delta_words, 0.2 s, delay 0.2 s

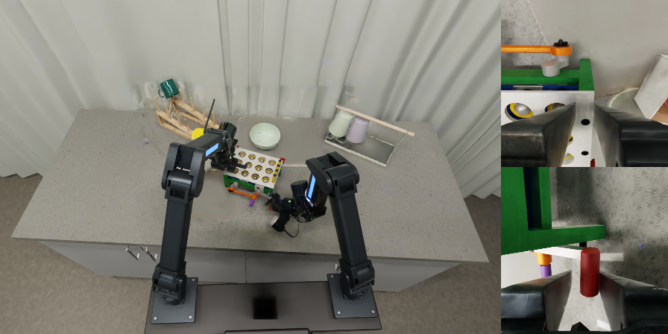R 76 1027 508, -67 67 33, 64 74 -21, 26. L -94 937 619, 5 99 17, -95 -1 32, 18. Camera 1059, 0 83 56, 100 0 0

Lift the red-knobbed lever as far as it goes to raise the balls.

R right 4 up 25 away 2 tipaway 3 tipleft 7 close 1 L left 1 down 11 near 8 tipnear 2 close 1
